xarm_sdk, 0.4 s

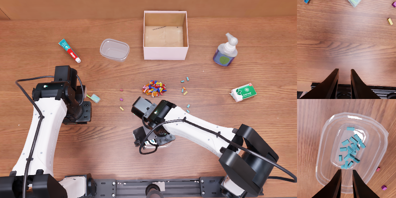R 188 -14 63, -2 -2 -100, 93 36 -2, 15. L 230 260 140, -1 -1 -100, 4 -100 1, 19. Camera 24 31 909, 34 0 -94, -2 -100 0
right.set_servo_cartesian([187.7, -13.9, 63.3, -178.6, 0.7, 111.2])
right.set_gripper_position(144)
left.set_servo_cartesian([229.7, 259.8, 140.3, 179.5, 0.4, 2.6])
left.set_gripper_position(177)

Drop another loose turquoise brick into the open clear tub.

right.set_servo_cartesian([231.0, -32.1, 94.8, -179.2, 0.4, 110.2])
right.set_gripper_position(149)
left.set_servo_cartesian([229.8, 259.8, 140.3, 179.5, 0.4, 2.6])
left.set_gripper_position(182)
